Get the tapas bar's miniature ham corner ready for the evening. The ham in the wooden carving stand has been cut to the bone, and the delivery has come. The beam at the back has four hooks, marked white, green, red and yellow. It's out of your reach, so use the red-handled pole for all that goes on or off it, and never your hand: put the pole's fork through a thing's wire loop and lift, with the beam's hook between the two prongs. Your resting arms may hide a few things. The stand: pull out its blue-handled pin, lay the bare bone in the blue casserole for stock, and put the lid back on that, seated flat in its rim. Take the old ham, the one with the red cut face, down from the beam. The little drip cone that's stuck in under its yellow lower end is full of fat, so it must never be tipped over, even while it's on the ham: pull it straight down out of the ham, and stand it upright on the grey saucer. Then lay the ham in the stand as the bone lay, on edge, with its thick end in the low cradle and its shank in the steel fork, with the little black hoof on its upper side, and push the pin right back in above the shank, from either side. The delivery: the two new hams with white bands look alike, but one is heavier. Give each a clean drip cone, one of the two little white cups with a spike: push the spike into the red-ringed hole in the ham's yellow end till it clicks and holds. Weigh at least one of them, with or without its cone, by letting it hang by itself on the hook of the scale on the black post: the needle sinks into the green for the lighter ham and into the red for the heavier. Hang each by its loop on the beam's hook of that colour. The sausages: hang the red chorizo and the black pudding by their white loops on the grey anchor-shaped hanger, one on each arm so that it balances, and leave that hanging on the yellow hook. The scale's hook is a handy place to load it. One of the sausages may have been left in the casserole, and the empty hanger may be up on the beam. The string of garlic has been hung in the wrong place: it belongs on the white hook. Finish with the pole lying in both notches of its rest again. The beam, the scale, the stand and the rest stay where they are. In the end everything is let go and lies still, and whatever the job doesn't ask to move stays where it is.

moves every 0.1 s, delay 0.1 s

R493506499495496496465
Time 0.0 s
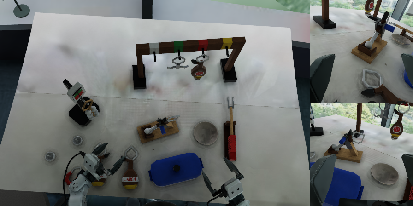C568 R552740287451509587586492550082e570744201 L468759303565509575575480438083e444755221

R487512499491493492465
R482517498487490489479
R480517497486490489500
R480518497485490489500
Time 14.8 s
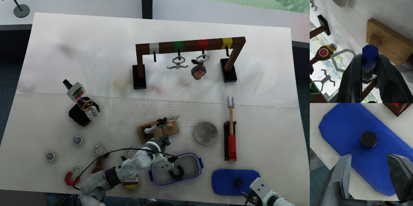C568 R587773271456577547572500569045e586726209 L515764317547564561432571479015e453744266

L504500490
L504500490
L504500491
L503500493
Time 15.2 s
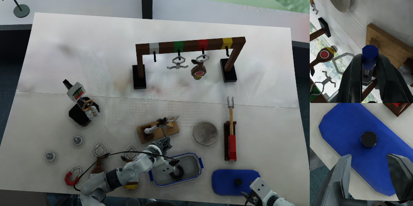C568 R587773271456577547572500569045e586726209 L516764314547564561432570478015e453745265

L502500496
L501500497
L500501498
L500500498
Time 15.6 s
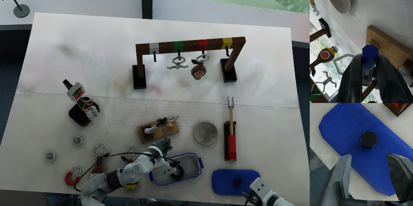C568 R587773271456577547572500569045e586726209 L517764313547564561432570479015e453745265

L500501498
hold
hold
hold
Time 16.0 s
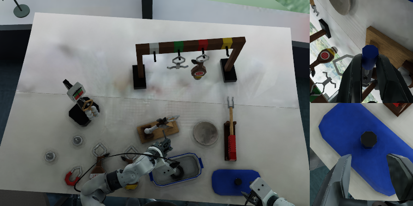C568 R587773271456577547572500569045e586726209 L517764312547564561432571478015e453745264

hold
R493498506505497496479 L494501490
R484496513510494493479 L487502480
R480495516513492491489 L479501473
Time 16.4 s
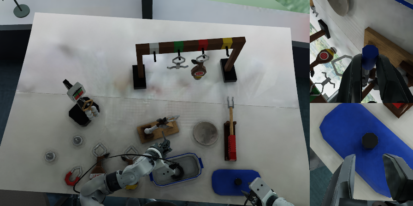C568 R585772272456576548571497570030e586726209 L515765310547565560432570478015e451746262

R481495515513491491500 L475498472
R482496513512492491500 L475497472501500500490
R481496513511492491500 L474494492
R480496514511492492500 L472493511
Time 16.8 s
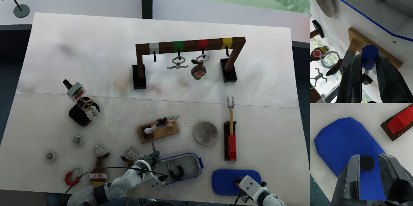C568 R580770277460573555563479575024e585727208 L505766301546565561432569477015e442745254

R481497513511492492500 L472496520
R479496514512491492500 L475499527499501500490
R478496514513491491500 L478500532499502501490
R480496512511492492500 L482500529
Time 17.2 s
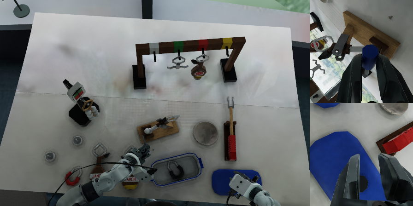C568 R574769282462570561553463576024e585729209 L497764309547564561431570480015e436738253

R478496514513491492500 L477506522497503509490
R475495517515490490500 L473510518496505515490
R472494519517489489500 L469513517495507520490
R471494518517488488500 L468517514493508521490
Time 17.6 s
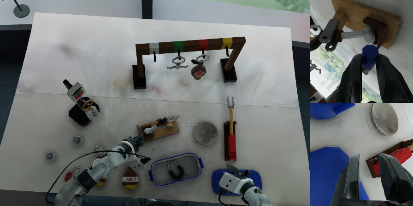C568 R567767288463564567540446574024e585731211 L490765317542570558422561484015e437733258

R471494518517488489500 L466517515494508521490
R470494518517488489500 L465517515494507522490
R470495517516488488500 L466517514495507521490
R469495517516488488500 L467516514495508521490
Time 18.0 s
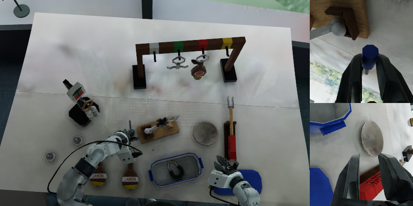C568 R558764296463555575522427565024e585734216 L481770323529581551408538491015e439728264

R470495517517489488500 L466516515495508521490
R471495517517489489500 L466515515494507521490
R471495516517488488500 L465517513495506521490
R471495517517488488500 L466518511495505520490
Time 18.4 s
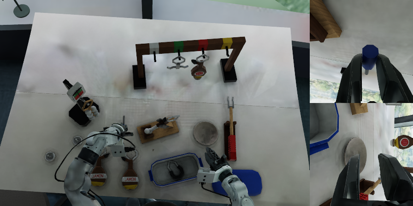C568 R549762303460546580502414551024e585737223 L472775329514588545401514502015e445725270

R470495517516488488500 L475519507497502513490
R470495517516488488500 L483518503498500507490
R470495517517488488500 L489514502
R470495517517488488500 L493511502
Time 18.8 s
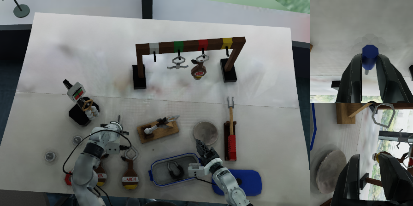C568 R541759311456536582483407532024e583740231 L467782331504591542400501507015e450725273

R469495516517488488500 L494506502
R470494516517489488500e487508522 L494502501
R479497510511492492500 L494500501
R481496508510492493500 L495500500500498500521
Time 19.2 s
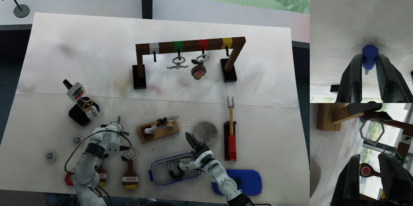C568 R532758318450528582468406512024e580742239 L466784331503591542400500508015e451726274

R481494508510492493500 L494499500500498500521
R479493509511492493500 L495499501500498500515
R482495507509493495500 L494499501
R484495505508494496500 L496499501
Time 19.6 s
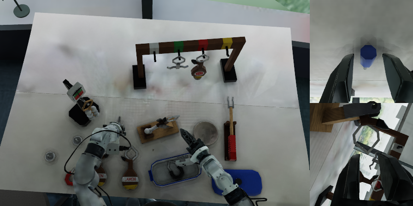C568 R528757321447524581459409501024e578743243 L465784332503591542400500507035e451726273

R485494504507495496500
R486493504507495497500
R486493504506495497500
R486493504506494497500
